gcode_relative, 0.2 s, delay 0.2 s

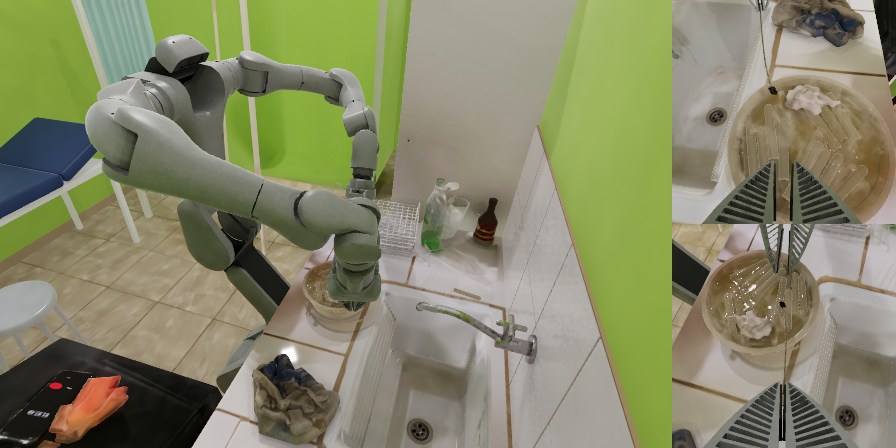R 516 -229 144, -12 38 -91, 96 29 -1, 2. L 456 -41 92, 8 -54 -84, -99 -15 0, 15. Camera 684 -806 777, -28 78 -56, 94 34 0

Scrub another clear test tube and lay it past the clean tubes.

T1 G91 G1 X0.0 Y0.0 Z0.0 A0.0 B0.0 C0.0 S0.0
T2 G91 G1 X-0.6 Y0.6 Z-5.2 A0.0 B0.0 C0.0 S14.0
